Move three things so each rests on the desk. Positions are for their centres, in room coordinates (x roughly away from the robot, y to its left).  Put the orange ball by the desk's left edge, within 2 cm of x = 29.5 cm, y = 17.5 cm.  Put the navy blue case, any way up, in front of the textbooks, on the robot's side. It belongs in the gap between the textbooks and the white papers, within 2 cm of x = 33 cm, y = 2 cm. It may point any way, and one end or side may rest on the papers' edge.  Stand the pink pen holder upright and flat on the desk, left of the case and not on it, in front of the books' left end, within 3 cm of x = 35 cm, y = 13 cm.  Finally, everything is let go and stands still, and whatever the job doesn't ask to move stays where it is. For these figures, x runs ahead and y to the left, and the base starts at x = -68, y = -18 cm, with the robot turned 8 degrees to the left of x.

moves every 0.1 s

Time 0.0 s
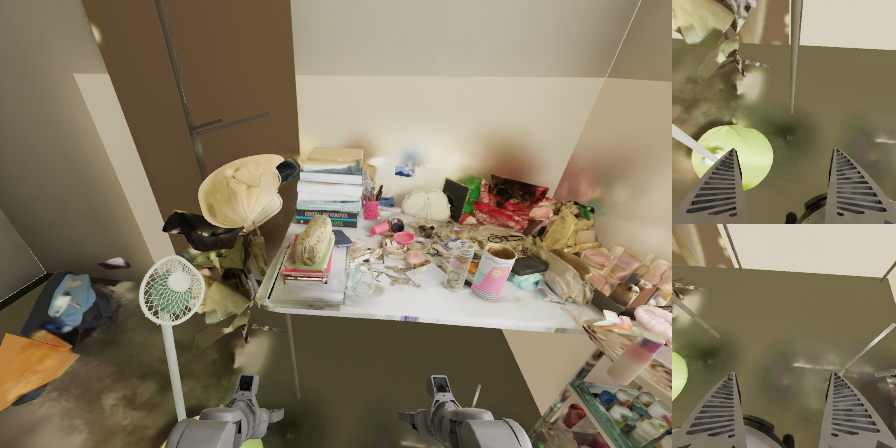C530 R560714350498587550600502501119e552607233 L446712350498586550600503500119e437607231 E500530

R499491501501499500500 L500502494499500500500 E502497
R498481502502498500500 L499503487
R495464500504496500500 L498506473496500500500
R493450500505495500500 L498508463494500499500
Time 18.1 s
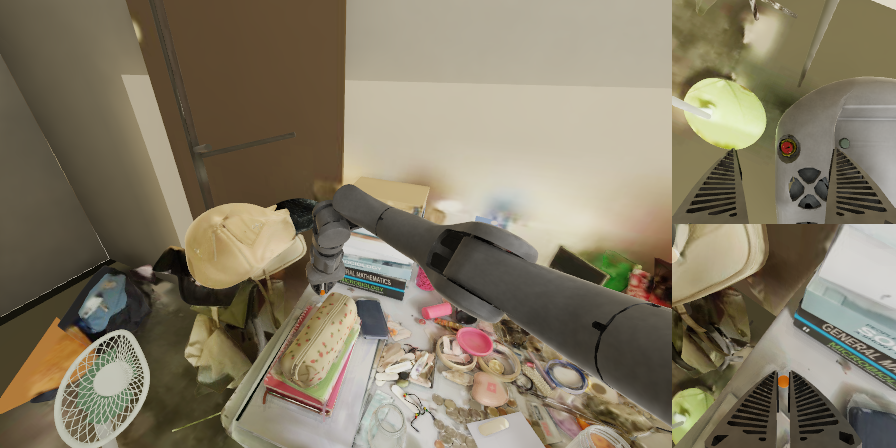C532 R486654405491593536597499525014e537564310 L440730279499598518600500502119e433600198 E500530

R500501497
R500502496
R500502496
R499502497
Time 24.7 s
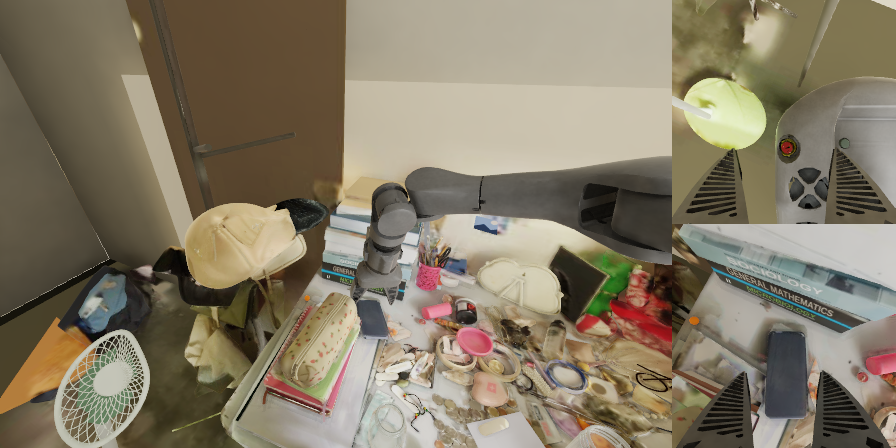C532 R522643383498597524600500508093e589545315 L440730279499598518600500502119e433600198 E500530

R504497502e503492500
R501498502e500493501
R498495504
R498497503
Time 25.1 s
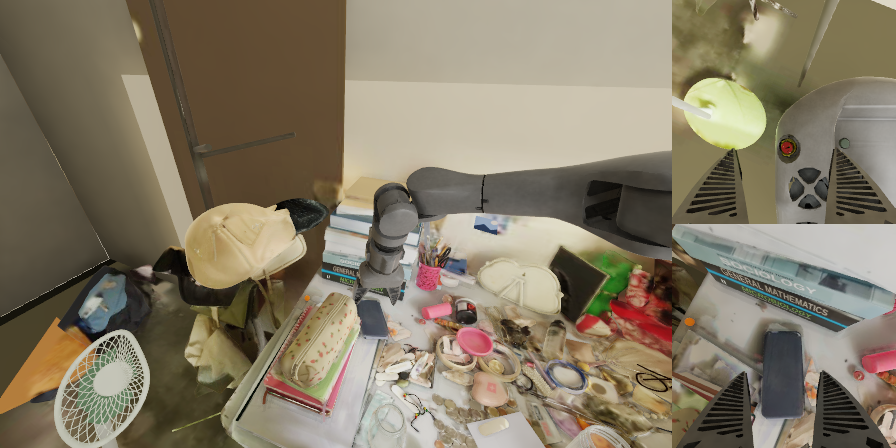C532 R523643383499597524600499507093e589544315 L440730279499598518600500502119e433600198 E500530

R498497502
R499497502
R499497502
R499498502
R499498502
R499498502
R499498502
R499498502
R500498502
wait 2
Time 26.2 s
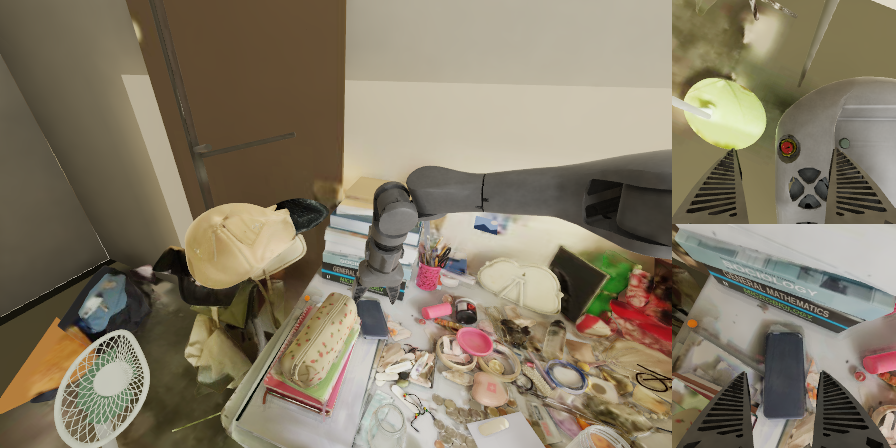C532 R522642383498597524600500506093e589544315 L440730279499598518600500502119e433600198 E500530

hold
R500505502
R500511503
R500522505
R501531506500501499500e488501505
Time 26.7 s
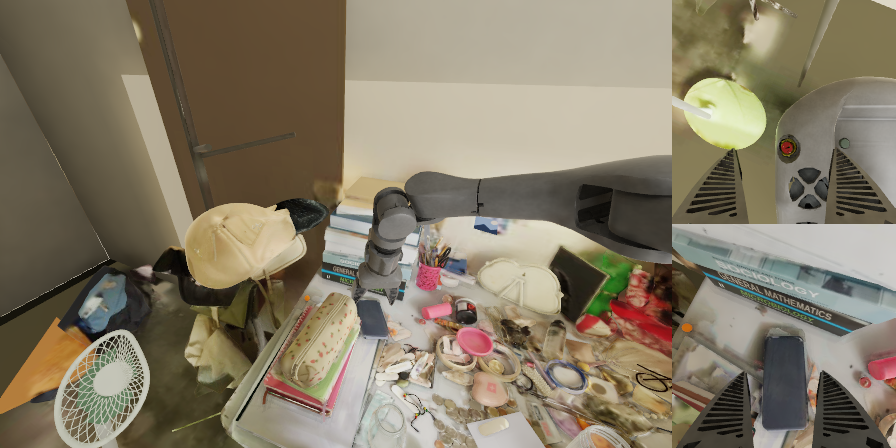C532 R523649385499597524600500505093e587545315 L440730279499598518600500502119e433600198 E500530

R501531504e487498505
R496518511
R497514508
R500515502
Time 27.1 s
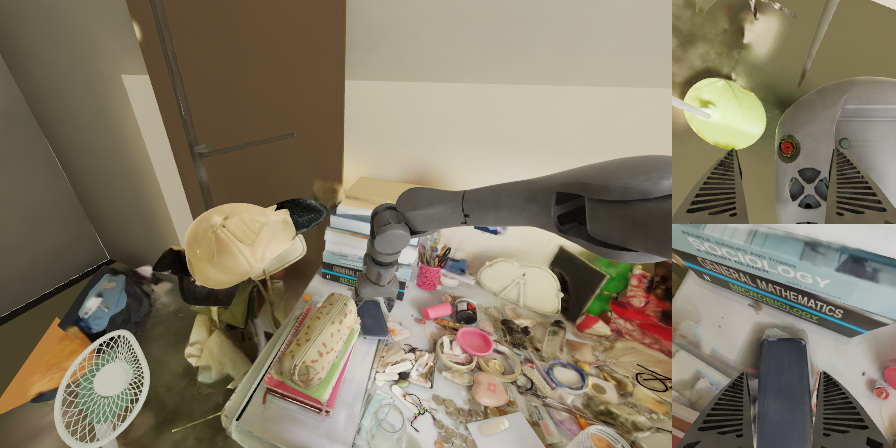C532 R522656388499597525600500504093e584546316 L440730279499598518600500502119e433600198 E500530

R500512500e494496503
R500510499e494493503
R497500505
R498500503
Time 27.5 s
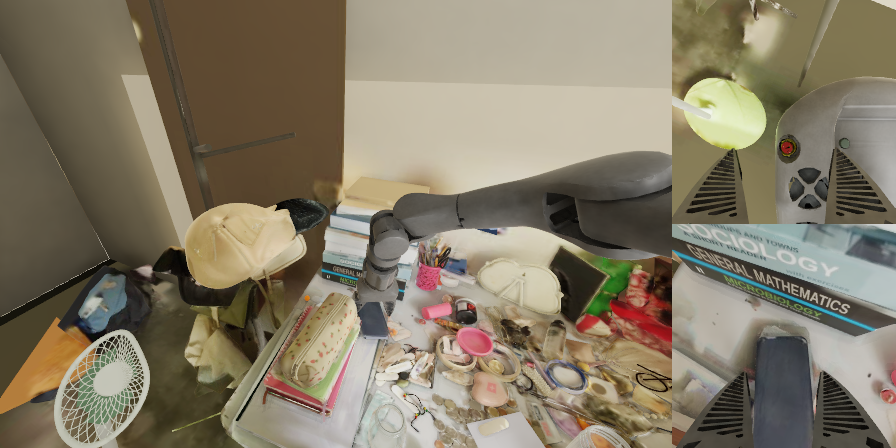C532 R522659388499597524600500505093e582545317 L440730279499598518600500502119e433600198 E500530

R499501501500500500495
R499501500500500500495
R500501499500500500490e499496501
R500501499500500500490e499496501
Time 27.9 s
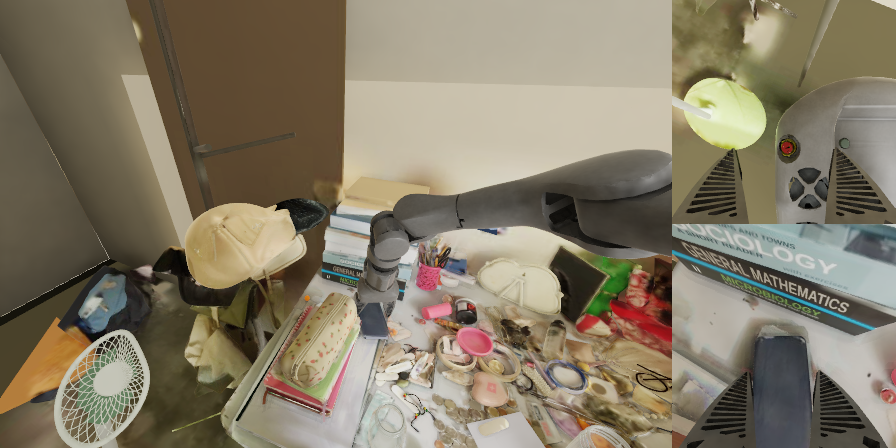C532 R523660388499597524600500504081e582545317 L440730279499598518600500502119e433600198 E500530

R497498501500499500490
R497499500500499500490
R499500499500500500490
R499500499500500500490
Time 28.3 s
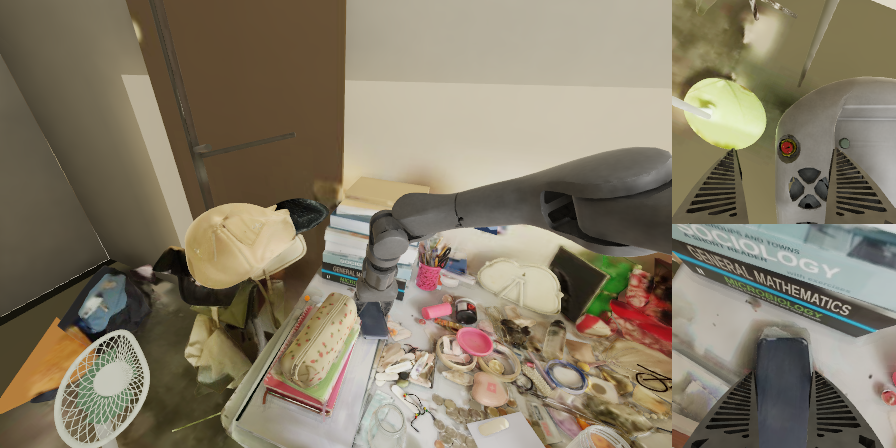C532 R522660388499597524600500505072e582544317 L440730279499598518600500502119e433600198 E500530

R500500499500500500495
R500500499500500500495
R500496499500500500495
R500493500500500500505
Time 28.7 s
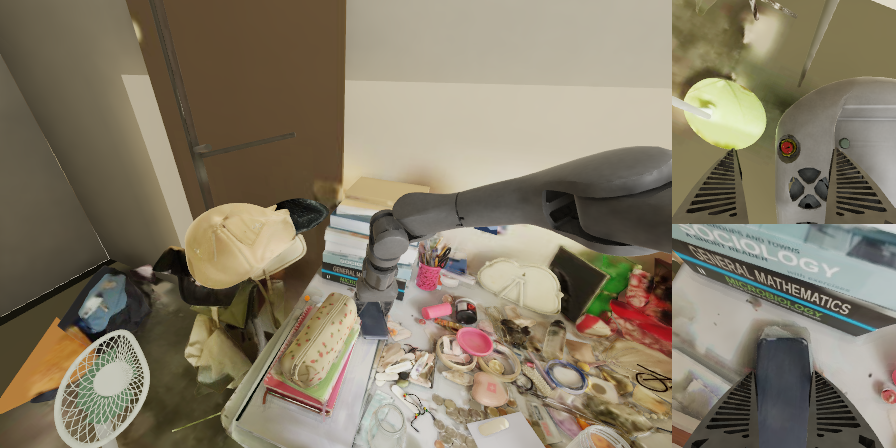C532 R522659388499597524600500505072e582543317 L440730279499598518600500502119e433600198 E500530

R501487501
R500482500
R499483500e500485502
R498486501e499486502
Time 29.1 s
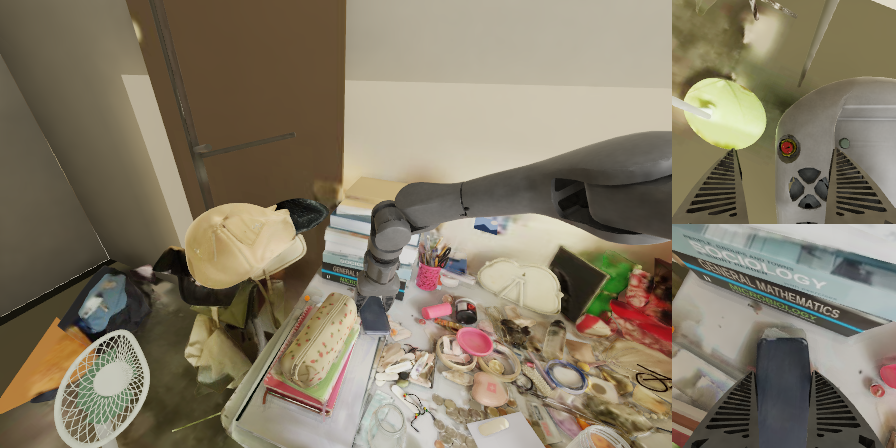C532 R523654387499597524600500504072e583540317 L440730279499598518600500502119e433600198 E500530

R499491502
R498496501
hold
hold
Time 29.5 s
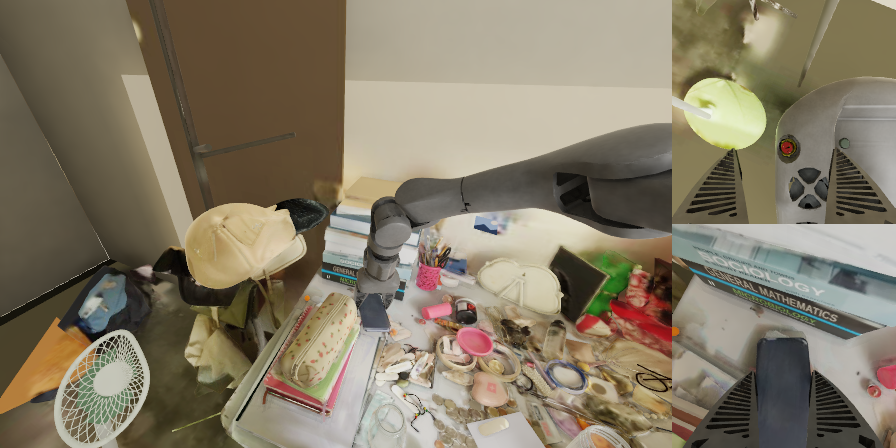C532 R522652388499597524600500504072e583538318 L440730279499598518600500502119e433600198 E500530

hold
hold
hold
R498501501500495500500
R497501503501491500500
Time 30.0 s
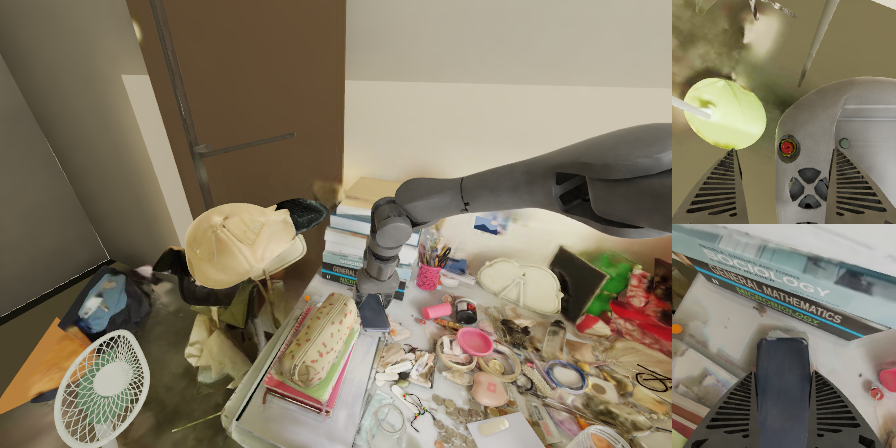C532 R522652388497597525600500509072e583538318 L440730279499598518600500502119e433600198 E500530

R495502506502484500500
R492503509503478501500
R492503509503475501500
R492503509503474501500
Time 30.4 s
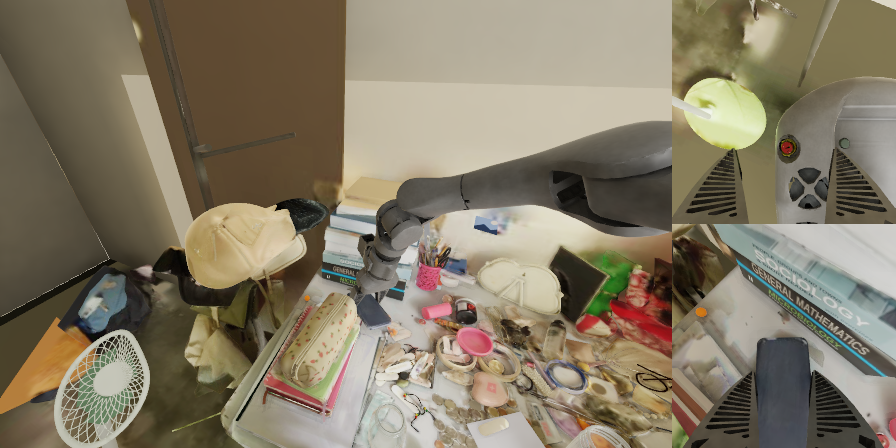C532 R518653392487595527592501540072e582537318 L440730279499598518600500502119e433600198 E500530

R491503509503473501500
R491503508503473501500
R491503508503474501500
R491503510503474502500e494509501
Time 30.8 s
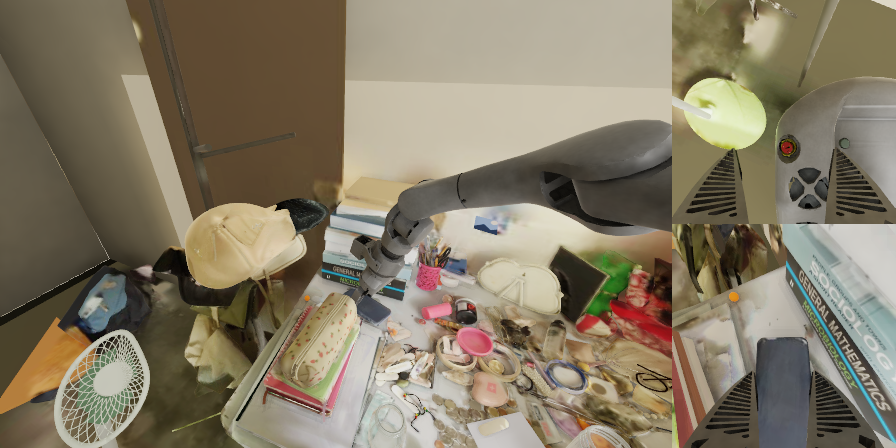C532 R514655396475594523568500573072e580537319 L440730279499598518600500502119e433600198 E500530

R491503510503479502500e494511501
R492508505501484502500
R495511503501491500500
R497511502501497500500
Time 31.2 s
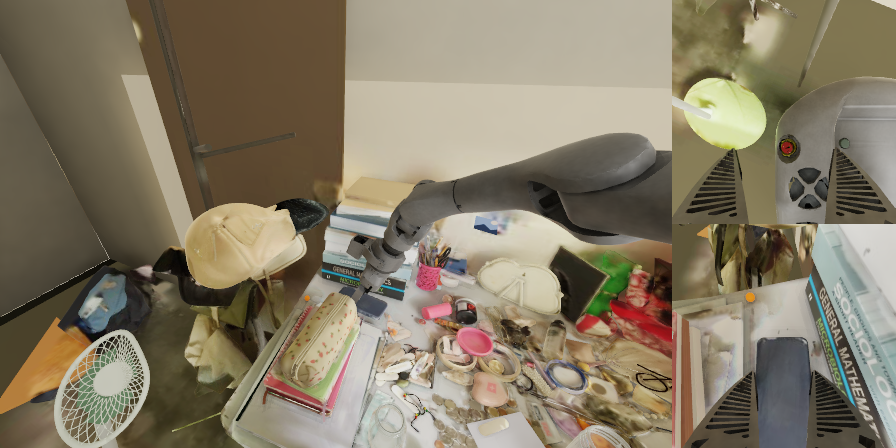C532 R511657398469593520553499585072e578541319 L440730279499598518600500502119e433600198 E500530

R499511499
R502510499
R501508499
R501506499
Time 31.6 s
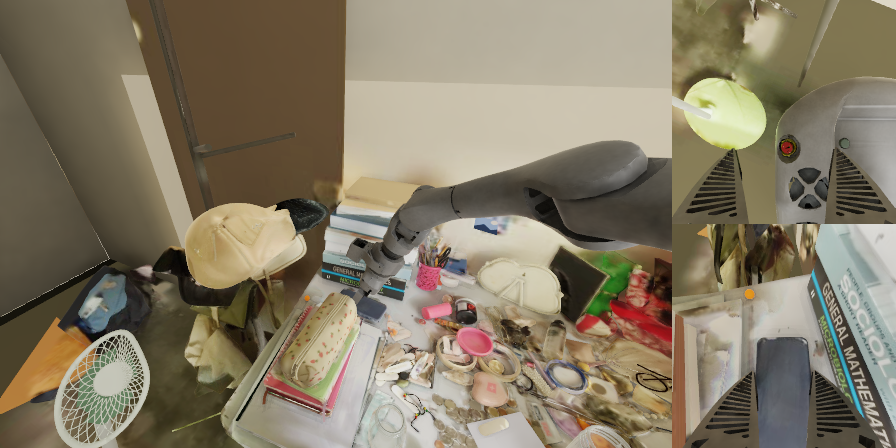C532 R511659398469593520553499585072e577542319 L440730279499598518600500502119e433600198 E500530

R501505499
R501505500
R501504500500499499514
R501503499500499500512
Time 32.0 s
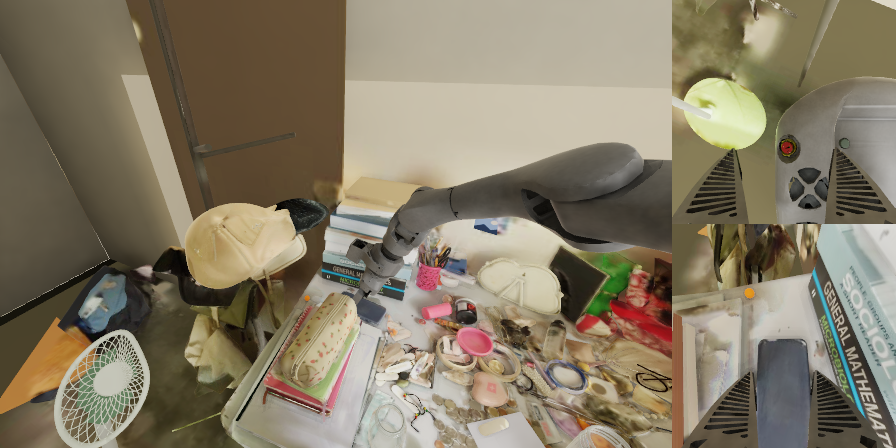C532 R511660398468593520552499585079e577543319 L440730279499598518600500502119e433600198 E500530

R502503499500500500507
R503503499
R502503499
R502503499
R502503499
R502503499
R502503499
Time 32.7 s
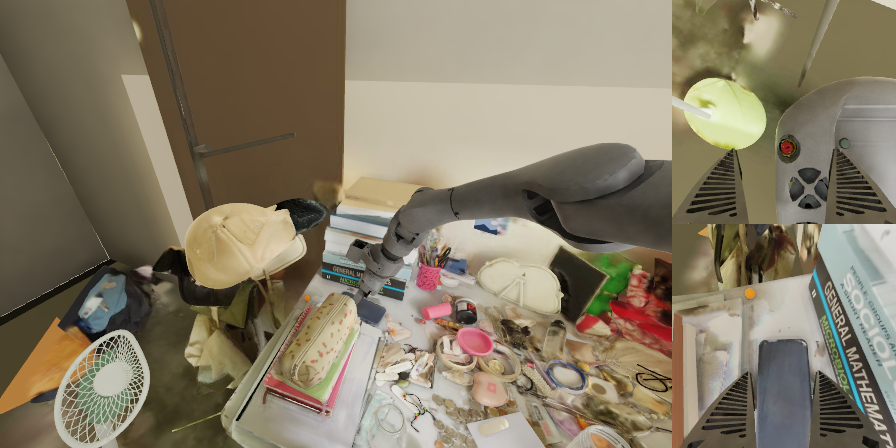C532 R511660398468593520552499585082e577543319 L440730279499598518600500502119e433600198 E500530

R502502499
R502501500
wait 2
R502496499
R503490499
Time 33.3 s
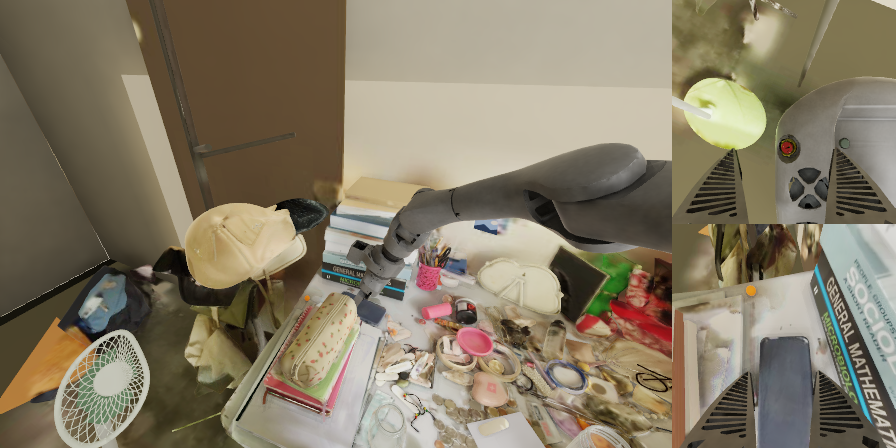C532 R511660397469593520552500585082e579542318 L440730279499598518600500502119e433600198 E500530

R507479498
R512471496502501501500
R525469491504505505506
R537470486506507507506
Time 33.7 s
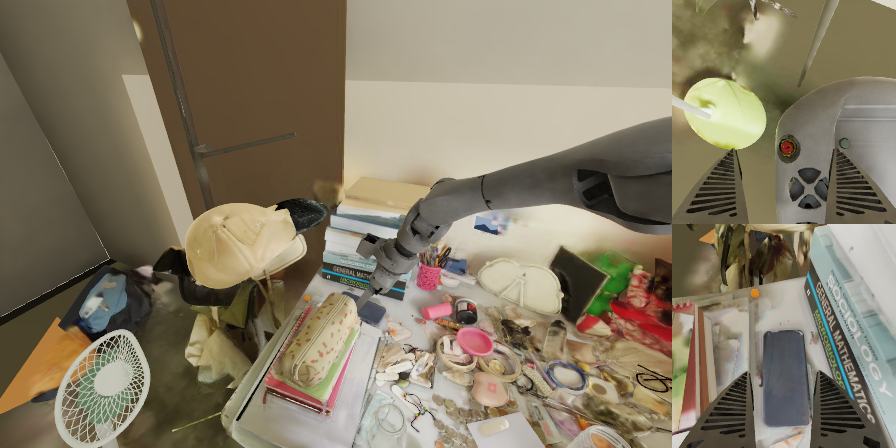C532 R519651393466591524555498583086e592535313 L440730279499598518600500502119e433600198 E500530

R548473483508509510507
R552474481509511511505e576504437
R555475481510512512506e568514426
R556478479510512512500
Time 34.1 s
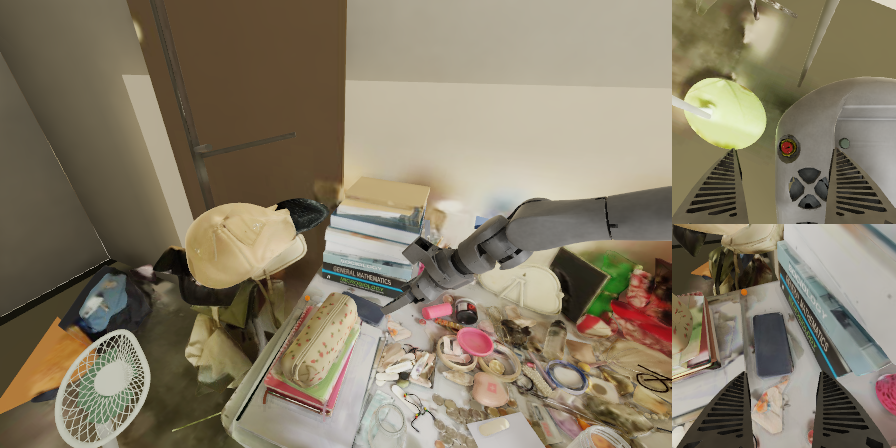C532 R540643384458582540566497575093e619536290 L440730279499598518600500502119e433600198 E500530

R554479485510511512505
R551476492510511512500
R549481500511512512500
R548484509512512511500
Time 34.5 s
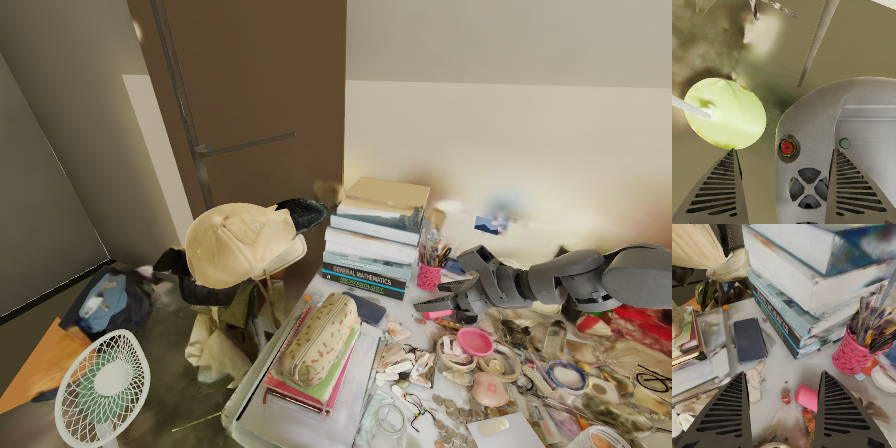C532 R560638380454569556577499564096e629542263 L440730279499598518600500502119e433600198 E500530

R545490521512511511500
R546474549518511510500
R541486549516511509500
R533503542513509508500
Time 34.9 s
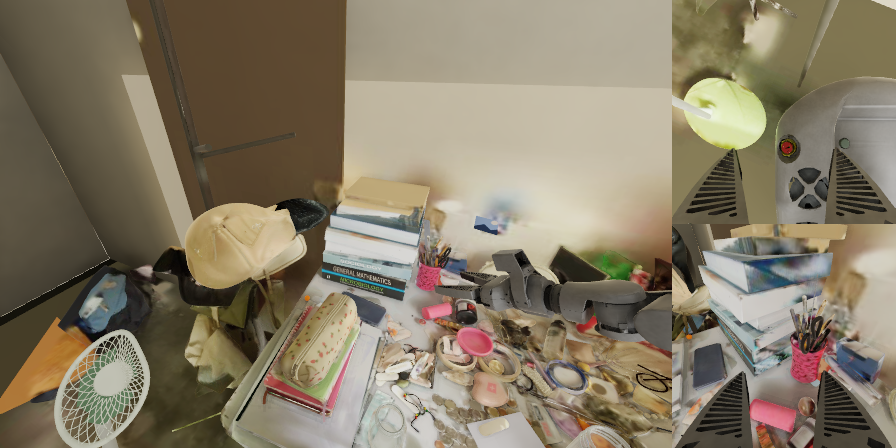C532 R578632396456548576586499550096e630543261 L440730279499598518600500502119e433600198 E500530

R522504532510506505500
R512508519505503503500
R505504510502502502500e497501514
R499501503e498497508
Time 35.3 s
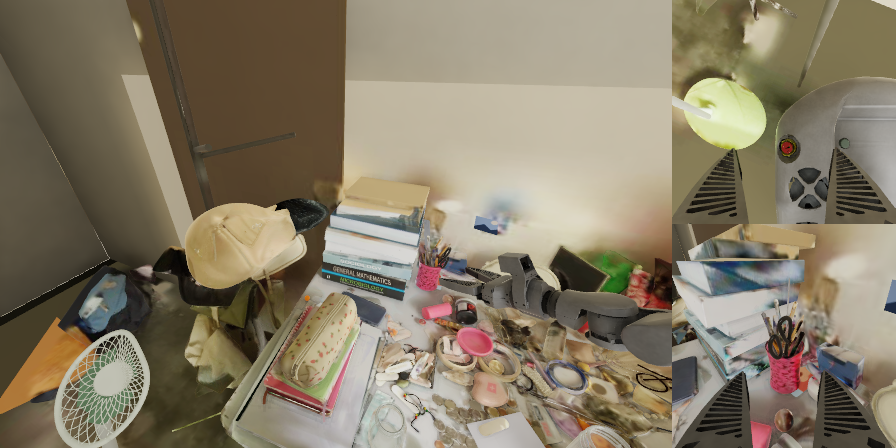C532 R583635403458542581589500546096e628545268 L440730279499598518600500502119e433600198 E500530

R498495503
R500493505
R501497503
R501497503
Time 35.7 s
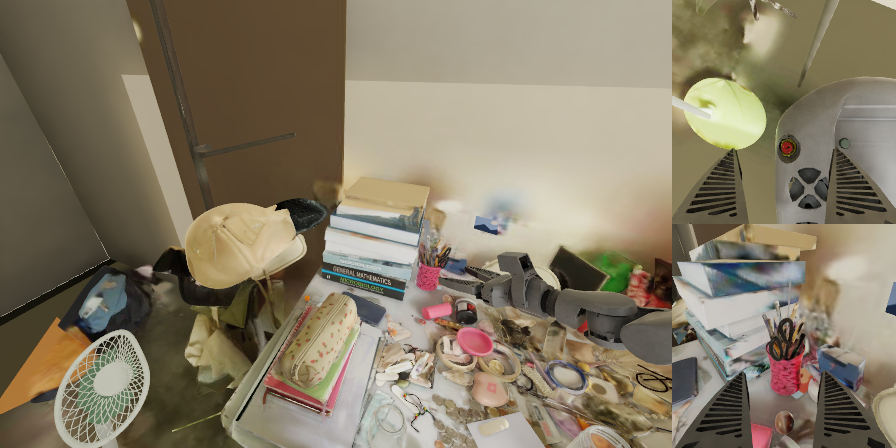C532 R583635403458541581589499546096e628545269 L440730279499598518600500502119e433600198 E500530

R500497502
R500497502
R500497502
R500497501
R500497501
R500498502
R500498502
R500497502
R500498502
R500498501
R499501505
R497504509
R492510518
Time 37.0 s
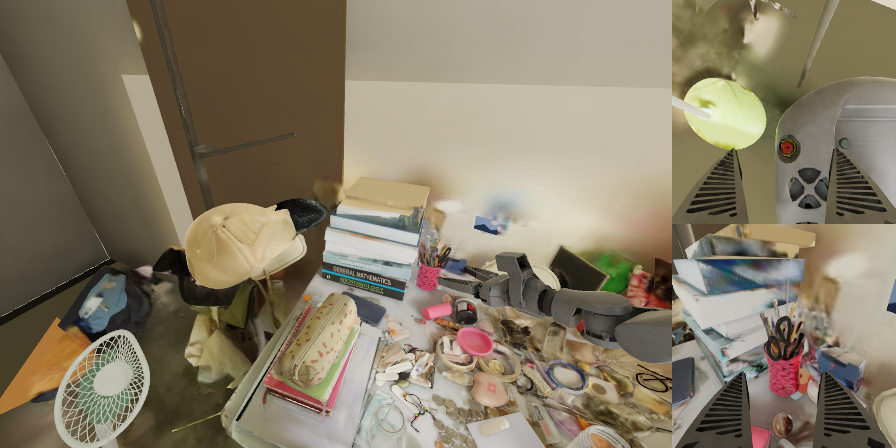C532 R583636406459541581589499545096e627546272 L440730279499598518600500502119e433600198 E500530

R489516523
R485519523
R484519523
R484515523
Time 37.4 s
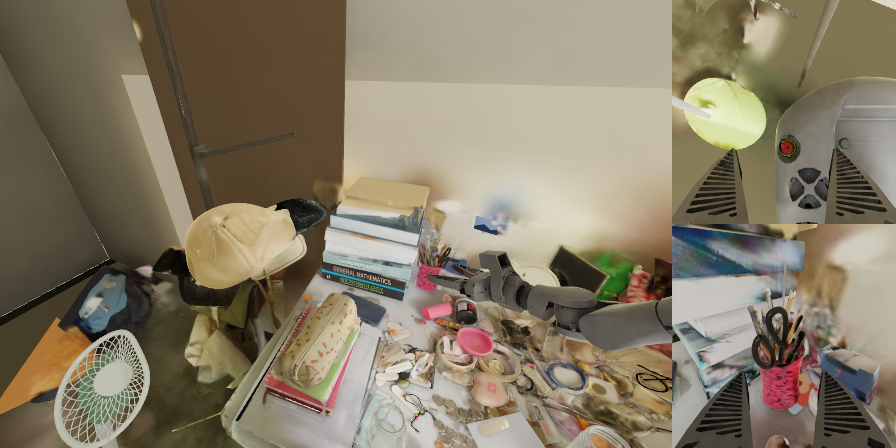C532 R579643416459541581589499545096e621552282 L440730279499598518600500502119e433600198 E500530

R484514521
R486510518
R488508514
R492506510
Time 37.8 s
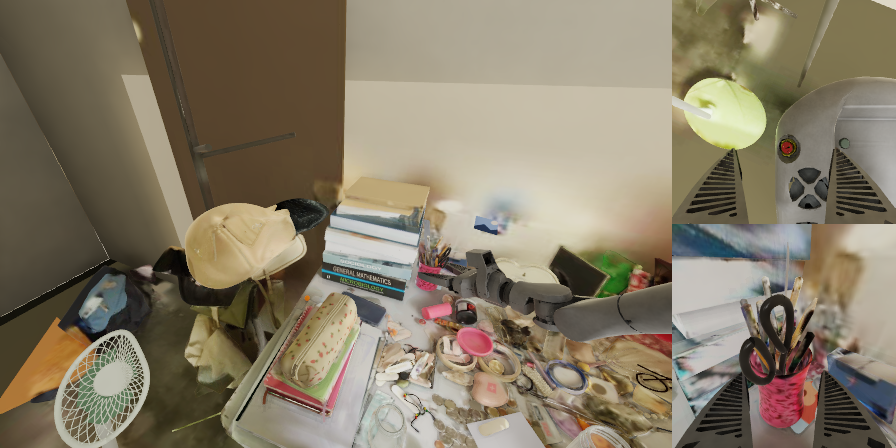C532 R575646423459541581589499546096e616556288 L440730279499598518600500502119e433600198 E500530

R493504507
R495502505
R496501505
R498500503501500501494
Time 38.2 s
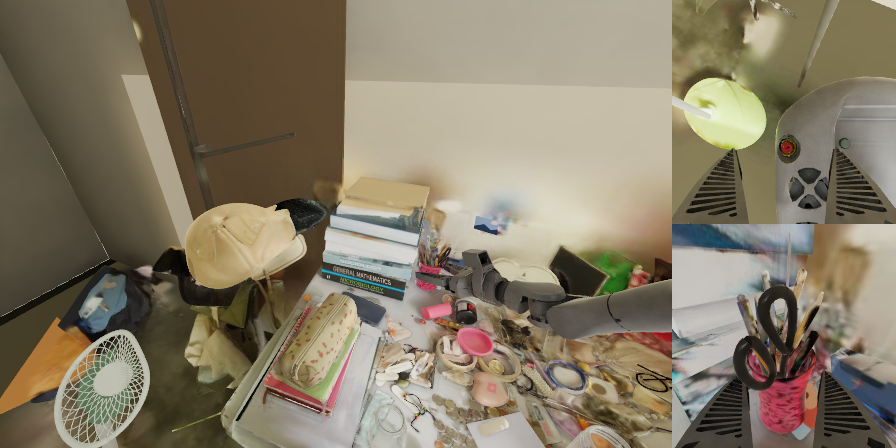C532 R573648424459541581589499546095e615558289 L440730279499598518600500502119e433600198 E500530

R498499501501500501494
R498498501501500501488
R498496503500500501488
R498496503500500501488
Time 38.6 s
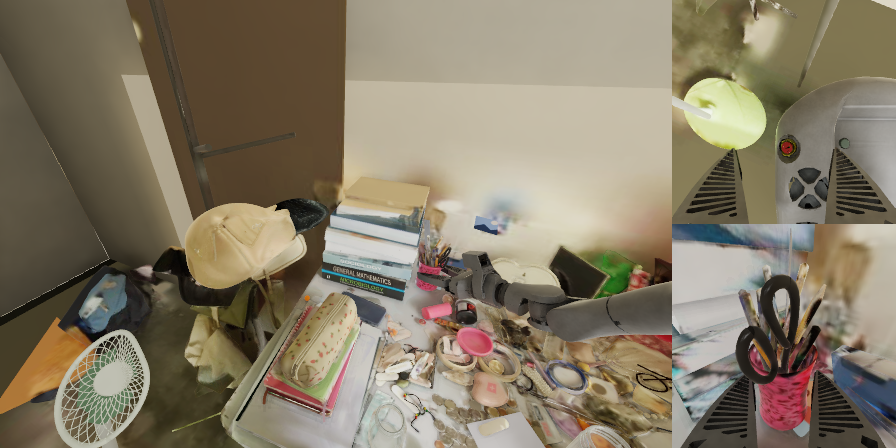C532 R573649424458541581589499546079e615559289 L440730279499598518600500502119e433600198 E500530

R498496503501500501488
R498495503501500500488
R498495503501500500494
R498495503501500501494
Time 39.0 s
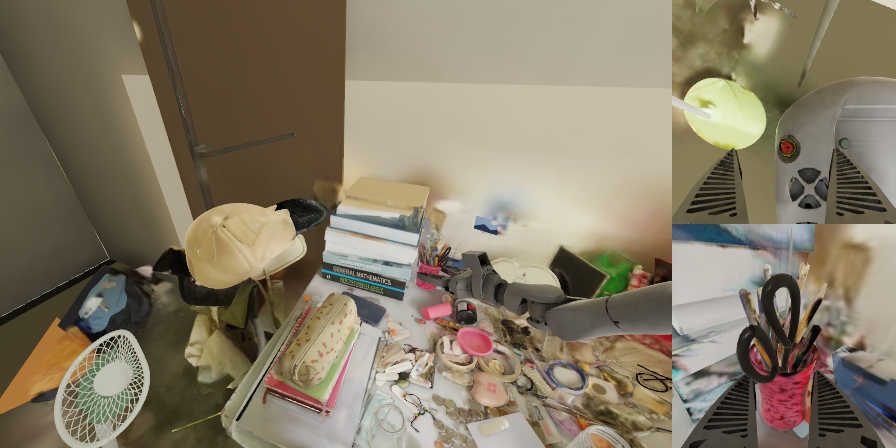C532 R573649424458541581589499546077e615558289 L440730279499598518600500502119e433600198 E500530

R499493503501500500494
R499490503501500500504
R500483502
R502479500
